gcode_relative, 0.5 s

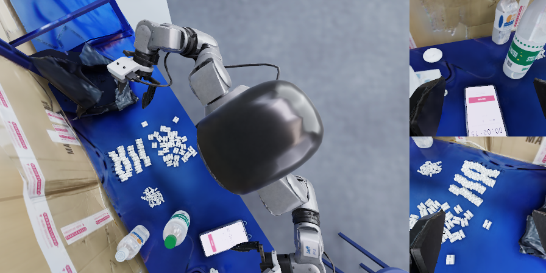R 174 -265 198, 72 38 -58, 41 -91 -9, 80. L 163 275 171, 87 -36 -34, -36 -93 6, 80. Camera 101 8 732, -8 -13 -99, -85 53 0

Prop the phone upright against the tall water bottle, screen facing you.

T1 G91 G1 X8.9 Y23.6 Z-5.2 A5.2 B0.4 C3.9 S79.8
T2 G91 G1 X2.2 Y-2.0 Z-21.6 A1.0 B5.9 C0.8 S79.8
